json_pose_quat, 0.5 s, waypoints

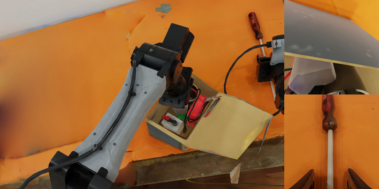R 441 -348 13, 81 -9 -58, -10 -99 0, 39. L 347 -66 111, -1 -23 -97, 89 -44 9, 17. Camera 151 -35 713, 35 13 -93, -17 -96 -20
{"right": {"position": [0.441, -0.348, 0.013], "rotation": [0.025, 0.887, -0.045, 0.459], "gripper": 0.039}, "left": {"position": [0.347, -0.066, 0.111], "rotation": [0.096, 0.846, 0.521, -0.065], "gripper": 0.017}}

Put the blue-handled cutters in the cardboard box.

{"right": {"position": [0.439, -0.347, 0.010], "rotation": [0.022, 0.889, -0.046, 0.455]}, "left": {"position": [0.346, -0.066, 0.115], "rotation": [0.097, 0.845, 0.522, -0.065], "gripper": 0.000}}
